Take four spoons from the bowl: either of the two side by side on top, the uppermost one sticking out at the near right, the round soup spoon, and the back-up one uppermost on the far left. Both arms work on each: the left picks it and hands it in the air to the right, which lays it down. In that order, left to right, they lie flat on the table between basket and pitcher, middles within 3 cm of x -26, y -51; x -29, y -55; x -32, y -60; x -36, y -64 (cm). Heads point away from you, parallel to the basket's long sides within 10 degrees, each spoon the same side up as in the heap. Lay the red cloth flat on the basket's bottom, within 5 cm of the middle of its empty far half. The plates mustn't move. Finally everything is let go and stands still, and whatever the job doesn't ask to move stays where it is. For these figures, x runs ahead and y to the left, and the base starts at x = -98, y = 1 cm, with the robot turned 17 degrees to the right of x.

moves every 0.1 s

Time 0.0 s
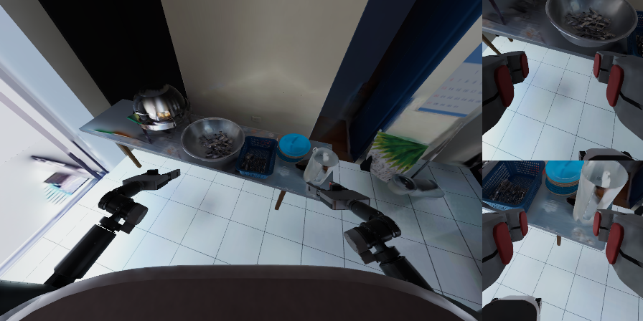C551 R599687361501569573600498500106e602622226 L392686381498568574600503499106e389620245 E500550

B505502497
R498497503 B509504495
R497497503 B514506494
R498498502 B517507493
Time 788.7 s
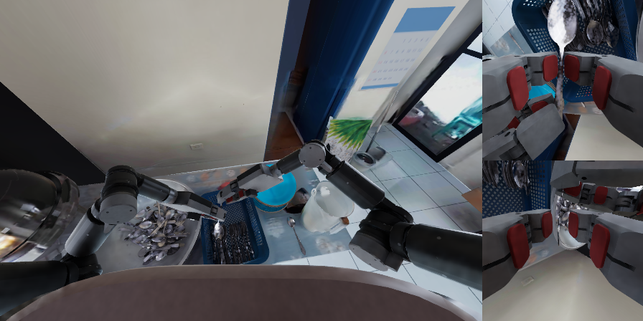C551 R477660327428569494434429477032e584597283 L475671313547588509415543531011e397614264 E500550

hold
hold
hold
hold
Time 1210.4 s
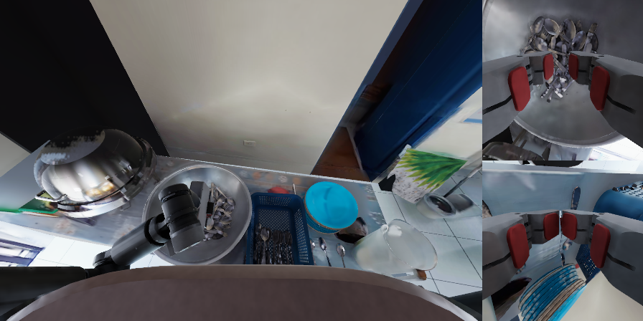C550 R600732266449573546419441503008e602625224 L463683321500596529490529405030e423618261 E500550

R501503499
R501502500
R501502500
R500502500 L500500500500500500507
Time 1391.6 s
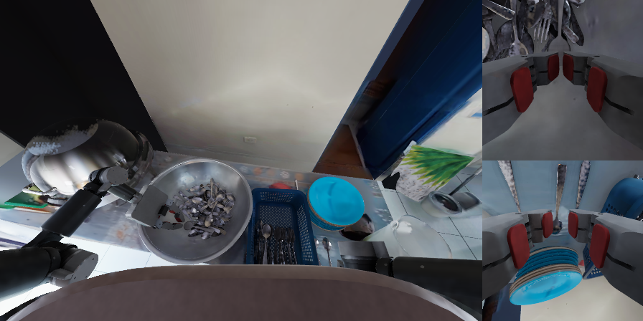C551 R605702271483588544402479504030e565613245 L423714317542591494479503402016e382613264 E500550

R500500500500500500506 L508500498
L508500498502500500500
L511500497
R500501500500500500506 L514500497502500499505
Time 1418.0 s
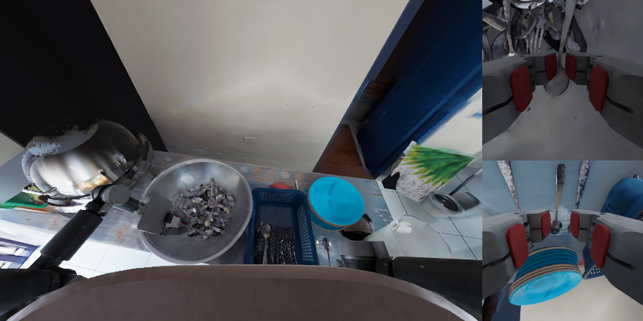C551 R605702272483588544402479504033e565613245 L429720315543590504479514403021e383620252 E500550

L498501501
R500501500500500500505 L498500501
L497500500
hold
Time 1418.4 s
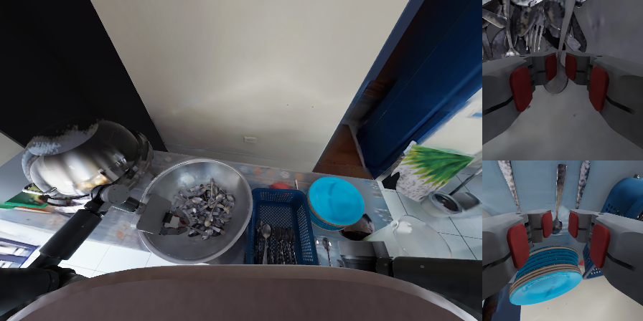C551 R605702272483588544402479504031e565613245 L428720316543590503479514403021e383620252 E500550

L498500500
L498500500
L497500501
L497500501
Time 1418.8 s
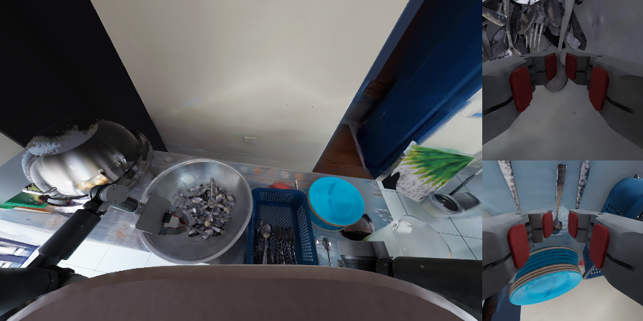C551 R605702272483588544402479504033e565613245 L427720316543590504479514403021e382620253 E500550

R500500500500500500507 L498500501
L498500500
L498500500
R500500500500500500507
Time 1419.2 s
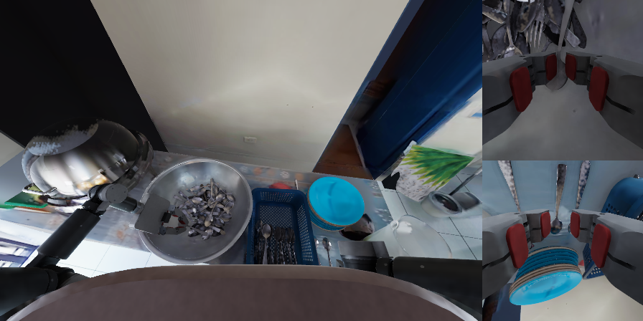C551 R605702272483588544402479504037e565613245 L426720316543590504479514403021e382619253 E500550

hold
hold
hold
hold
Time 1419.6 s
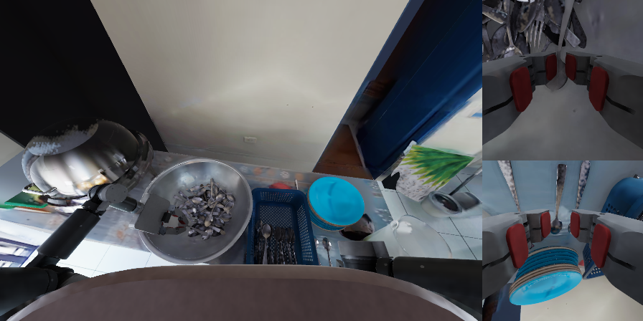C551 R605702272483588544402479504037e565613245 L426720316543590504479514403021e382619253 E500550

hold
hold
hold
hold
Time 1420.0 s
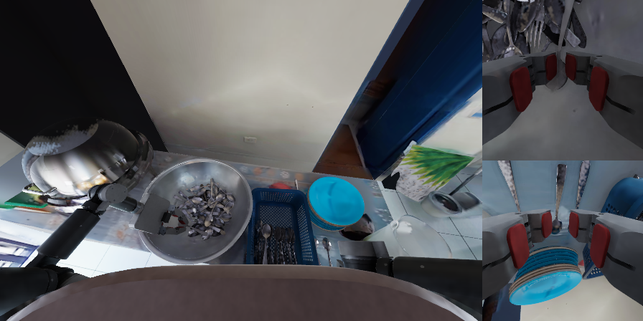C551 R605702272483588544402479504032e565613245 L426720316543590504479514403021e382619253 E500550

hold
R500501500500500500506
hold
hold
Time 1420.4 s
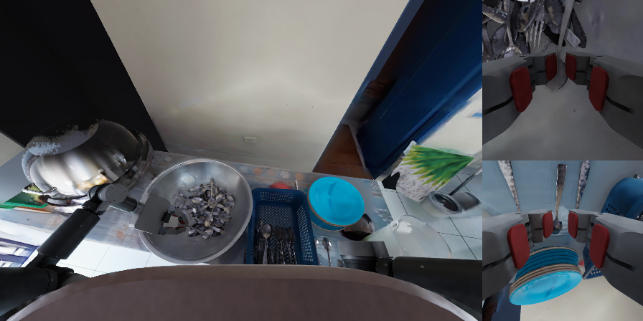C551 R605702272483588544402479504029e565613245 L426720316543590504479514403021e382619253 E500550

R500500500500500500505
hold
hold
hold
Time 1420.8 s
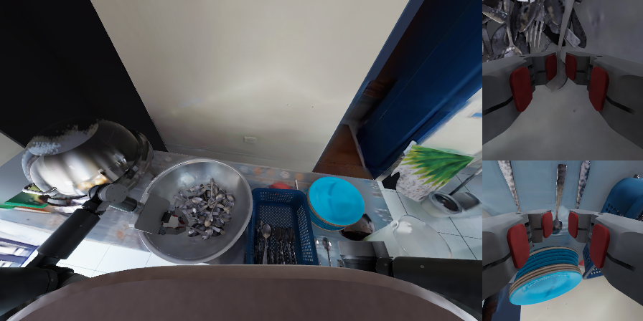C551 R605702272483588544402479504030e565613245 L426720316543590504479514403021e382619253 E500550

R500500500500500500506
hold
hold
R500501499500500500505
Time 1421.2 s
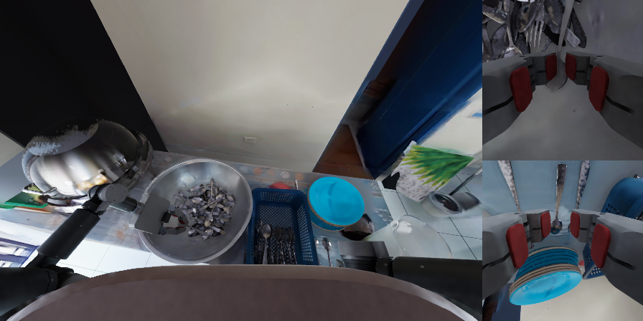C551 R605702272483588544402479504036e565613245 L426720316543590504479514403021e382619253 E500550

hold
hold
R500500500500500500505
hold
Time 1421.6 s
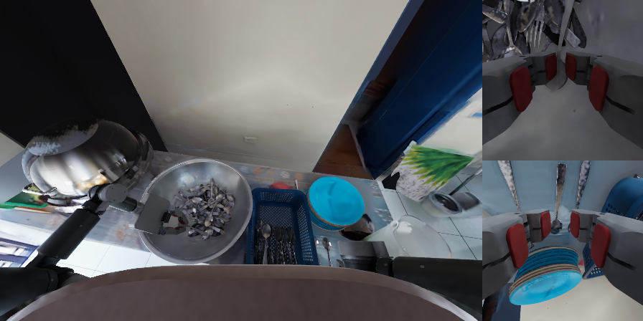C551 R605702272483588544402479503036e565613245 L426720316543590504479514403021e382619253 E500550

hold
hold
hold
hold
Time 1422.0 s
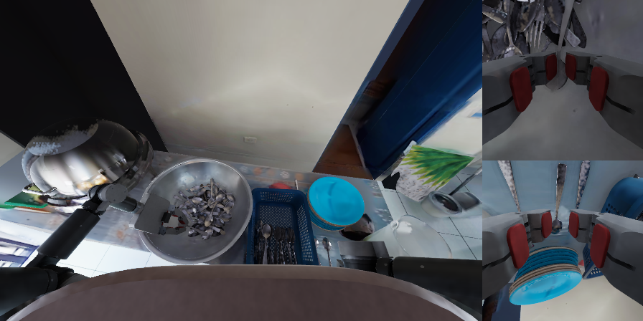C551 R605702272483588544402479503032e565613245 L426720316543590504479514403021e382619253 E500550

hold
hold
hold
hold
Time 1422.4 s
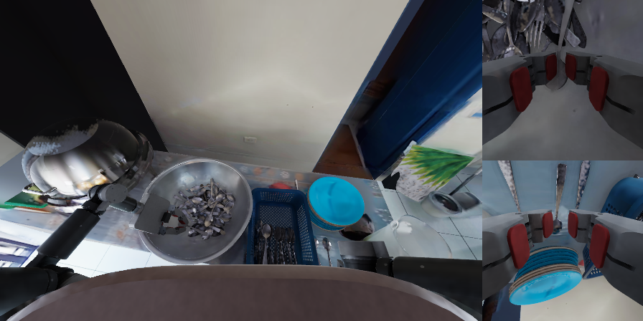C551 R605702272483588544402479503033e565613245 L426720316543590504479514403021e382619253 E500550

R500500500500500500507
hold
hold
hold
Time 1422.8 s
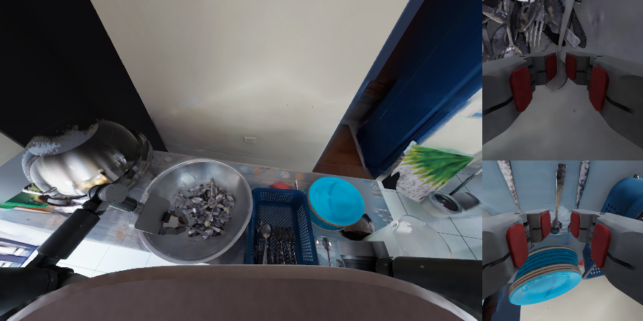C551 R605702272483588544402479503037e565613245 L426720316543590504479514403021e382619253 E500550

hold
hold
hold
hold
